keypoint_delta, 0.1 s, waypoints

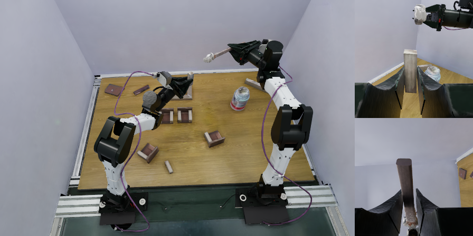R 222 606 749, -60 0 80, -5 100 -3, 17. L 34 666 619, 71 -40 58, 60 -10 -80, 17. Camera 970, -2 85 53, 100 2 0

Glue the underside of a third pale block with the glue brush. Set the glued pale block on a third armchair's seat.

R528504498510542508519509509 L492494474467509546483509515
